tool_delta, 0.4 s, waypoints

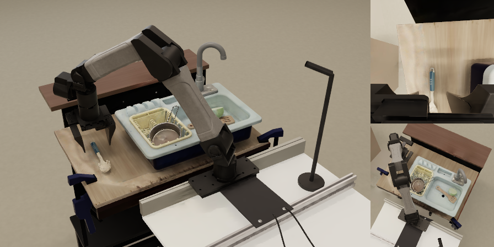R -271 873 1155, -5 98 19, 91 -4 42, 74. Camera 911, 0 57 82, 100 0 0

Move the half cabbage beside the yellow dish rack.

R500575404490521500499
